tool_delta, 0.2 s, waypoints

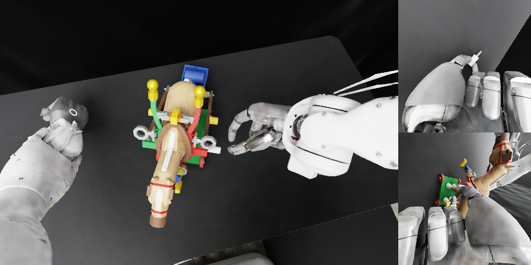R 71 535 164, -57 75 -33, -16 -50 -85, 23, tips -39 -84 193, -36 -113 193, -18 -80 94, 2 -81 88, 23 -81 82. L -386 719 293, -60 77 22, 18 -14 97, 12, tips -36 89 190, -37 110 192, -17 77 97, 3 78 91, 24 78 85. Camera 727, 0 94 34, 100 0 0

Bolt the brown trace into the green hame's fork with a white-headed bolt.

R500500500500500500502t500500500i500501500l500500500 L510503487500500500488l500500500
